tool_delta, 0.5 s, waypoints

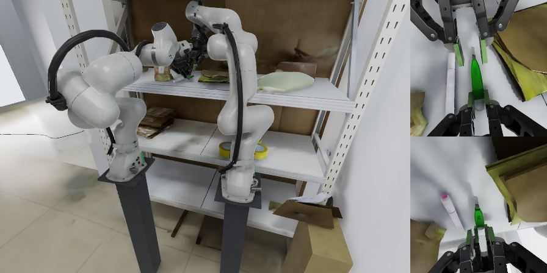R -82 192 1226, -21 84 -50, 92 0 -39, 30. L -106 229 1167, 26 74 62, 92 0 -39, 20. Camera 681, 0 47 88, 100 0 0

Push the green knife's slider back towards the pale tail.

R506501518500501500501 L492500509500500500480
